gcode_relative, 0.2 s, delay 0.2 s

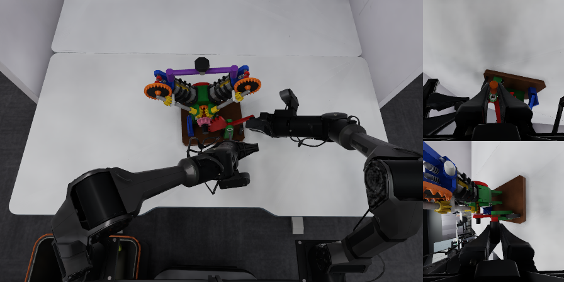R 355 -122 126, 26 81 -52, 6 -55 -83, 18. L 296 -63 91, 50 -19 -84, -8 96 -26, 16. Camera -1 3 849, 39 -1 -92, 1 -100 2

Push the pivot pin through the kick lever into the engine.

T1 G91 G1 X0.0 Y0.0 Z0.0 A0.0 B0.0 C0.0 S0.0
T2 G91 G1 X1.0 Y0.0 Z0.0 A-0.4 B0.3 C-0.3 S0.0
